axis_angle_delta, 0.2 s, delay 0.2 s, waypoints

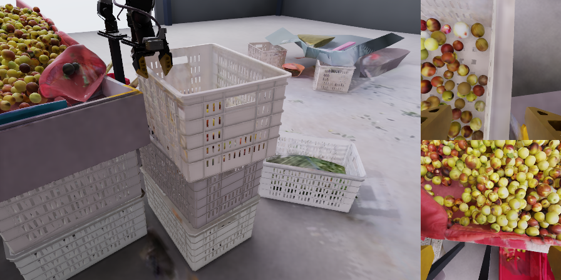R 269 -172 427, 47 2 -88, 4 -100 -1, 94. L 216 604 140, 12 52 -84, 98 -21 1, 57. Camera 658 1315 405, -59 -61 -53, -73 69 2

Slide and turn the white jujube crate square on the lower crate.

right position: 0.0 0.0 0.0
left position: -5.0 -7.1 4.2; rotation: -0.87 0.10 0.48 8.1; gripper: 7.0
